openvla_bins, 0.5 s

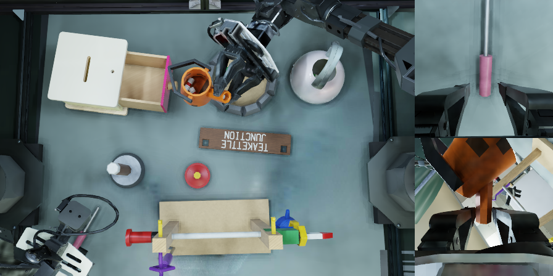R 28 -76 651, -57 82 -5, 57 45 69, 21. L -302 247 809, 1 13 99, 89 46 -7, 35. Camera 858, 0 -12 -99

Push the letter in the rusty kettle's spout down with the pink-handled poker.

128 128 128 128 128 128 0 129 128 136 128 128 128 150
